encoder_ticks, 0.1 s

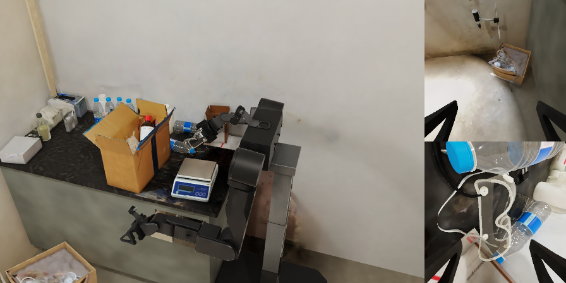R joints -7 54 11 -97 5 42 48, 532 -459 92, 60 -28 -75, 71 -24 66, 82. L joints 7 -8 0 86 -1 1 -35, 614 274 24, 84 11 -52, 3 -99 -16, 99. Torso joints 20. Base. Camera -108 1257 1301, 26 -78 -56, -95 -32 0
1970,2661,2174,946,2099,2524,2594,82,2124,1954,2046,3027,2039,2059,1649,99,20,0,0,2048

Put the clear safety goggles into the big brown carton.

1933,2654,2202,1007,2145,2520,2546,82,2124,1954,2046,3027,2039,2059,1649,99,20,0,0,2048
